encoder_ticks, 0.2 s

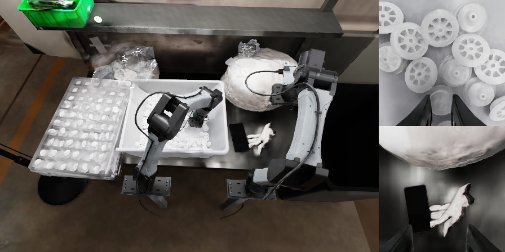R joints -14 78 98 -85 -6 -12, 275 -280 306, 44 0 -90, -1 -100 -1, 46. L joints -39 123 89 -65 -16 -116, 311 36 28, 6 30 -95, 97 -25 -2, 20. Camera -178 38 901, 48 1 -88, 4 -100 0
1893,2937,3167,1084,1977,1911,46,1606,3443,3060,1309,1866,733,20

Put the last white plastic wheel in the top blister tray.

1893,2937,3167,1084,1977,1911,46,1605,3412,3055,1312,1861,733,16
